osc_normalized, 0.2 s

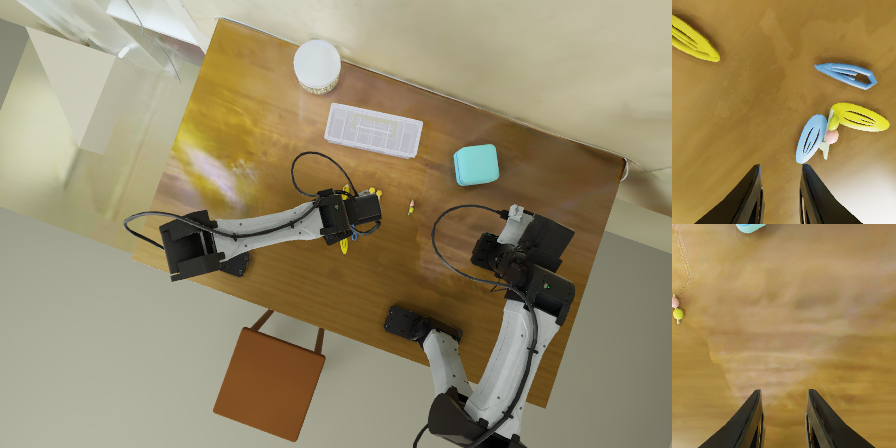R 249 -318 179, 25 1 -97, 1 -100 -1, 27. L 186 24 66, -1 1 -100, -71 -70 0, 24. Camera 157 -3 942, 3 2 -100, 34 -94 -1

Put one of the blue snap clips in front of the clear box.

[0.000, 0.000, 0.000, 0.000, 0.000, 0.000, 0.44, -0.054, 0.047, 0.004, -0.001, 0.004, -0.147, 0.46]
